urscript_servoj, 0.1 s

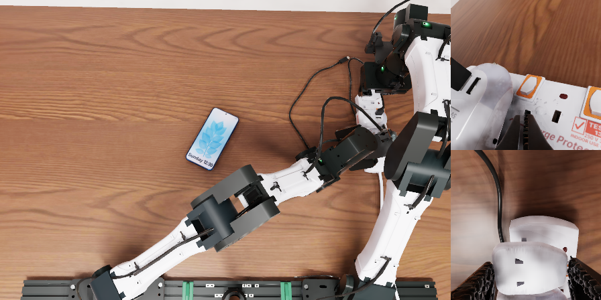R joints -11 137 122 -72 -1 -12, 474 -338 70, 7 1 -100, 1 -100 -1, 48. L joints -61 151 110 14 -6 21, 368 -336 38, 54 -71 -45, -84 -40 -37, 0. Camera 29 37 898, 33 -2 -94, 1 -100 2
servoj([-0.1853, 2.3836, 2.1368, -1.2514, -0.0245, -0.2026]) # right
rq_move(120) # right
servoj([-1.0626, 2.6284, 1.9138, 0.2517, -0.0976, 0.3635]) # left
rq_move(255) # left

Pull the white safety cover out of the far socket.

servoj([-0.1877, 2.3929, 2.1486, -1.2578, -0.0214, -0.2070]) # right
rq_move(248) # right
servoj([-1.0608, 2.6642, 1.9101, 0.2342, -0.0987, 0.3611]) # left
